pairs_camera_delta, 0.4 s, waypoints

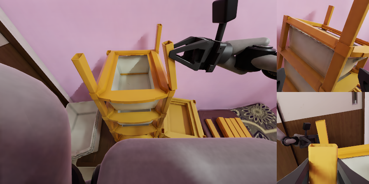R 85 -102 250, -100 -1 -6, -4 -59 81, 32. L -272 47 301, 66 -63 40, 68 28 -68, 89. Base. Camera 721, -1 -69 -72

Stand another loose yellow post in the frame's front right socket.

R: position x=-3 y=+5 z=+5 rotation rx=+0.1 ry=+0.0 rz=-0.3 grip=-11 | L: position x=+0 y=+0 z=+0 grip=+1 | base forward=+0 left=+0 turn_left=+0.0
